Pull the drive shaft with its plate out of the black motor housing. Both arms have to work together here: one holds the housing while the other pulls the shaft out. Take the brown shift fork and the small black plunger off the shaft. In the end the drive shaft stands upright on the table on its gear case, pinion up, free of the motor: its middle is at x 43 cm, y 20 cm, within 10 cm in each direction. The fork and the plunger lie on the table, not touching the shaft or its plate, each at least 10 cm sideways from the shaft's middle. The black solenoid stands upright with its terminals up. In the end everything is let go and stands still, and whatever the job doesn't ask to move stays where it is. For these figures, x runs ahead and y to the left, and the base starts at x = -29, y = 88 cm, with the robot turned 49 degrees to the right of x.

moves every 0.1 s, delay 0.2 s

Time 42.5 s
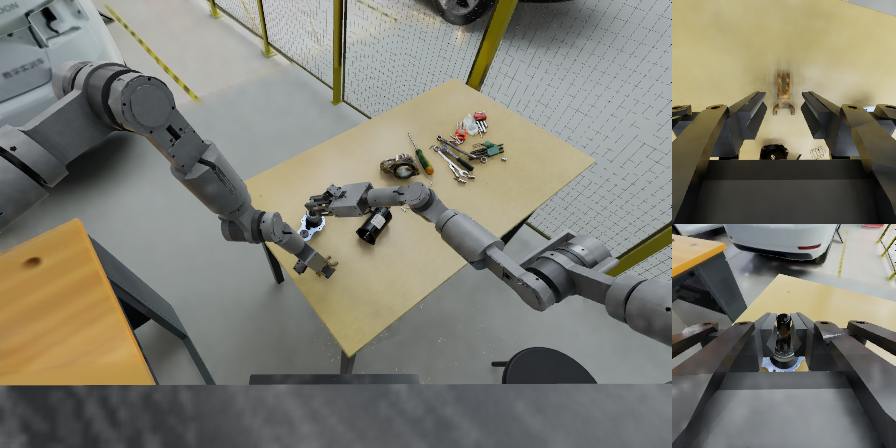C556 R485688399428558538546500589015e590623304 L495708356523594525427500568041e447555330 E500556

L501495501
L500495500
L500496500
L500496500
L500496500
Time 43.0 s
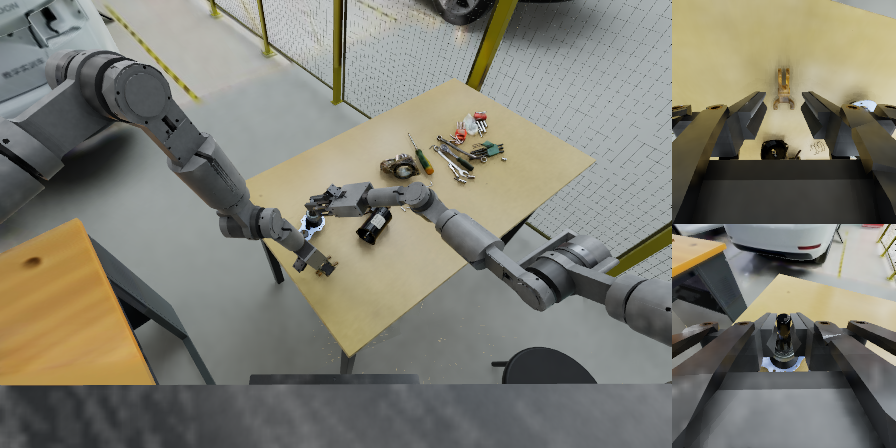C556 R485688399428558538546500589015e590623304 L495705356523594525427500568041e447552330 E500556

L500497501
L500498500
L500498500
L500497500
L500497500e496499503
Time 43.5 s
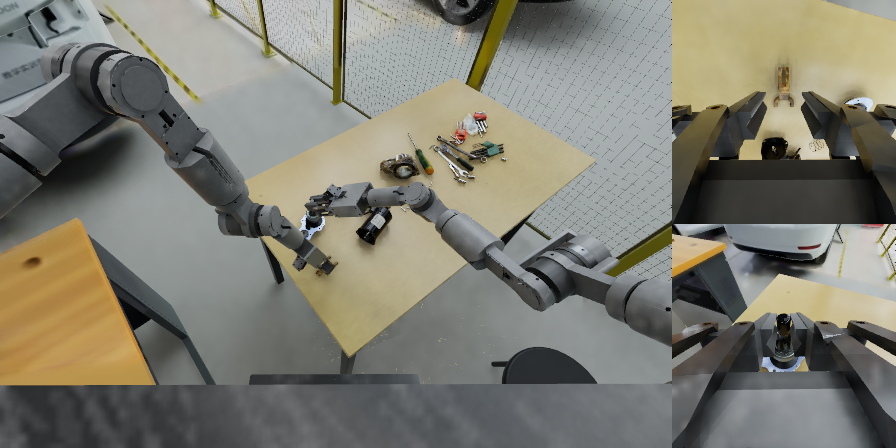C556 R485688399428558538546500589015e590623304 L495703356523594525427500568041e447550331 E500556

L500497500e496499503
L500496501
L500497500
L501497500
L500498500
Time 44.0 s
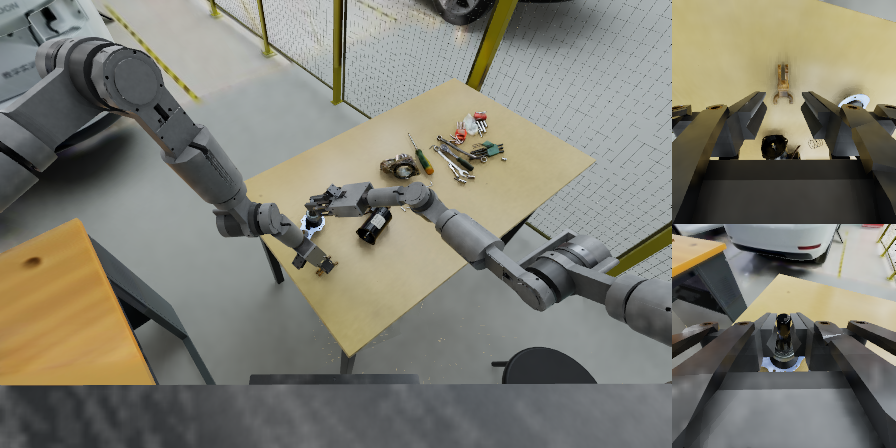C556 R485688399428558538546500589015e590623304 L495701356523594525427500568041e446548331 E500556

hold
hold
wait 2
L499501504500499500500e501501500
L495503513498496500500e501501499
L489504525496493501500e502502499
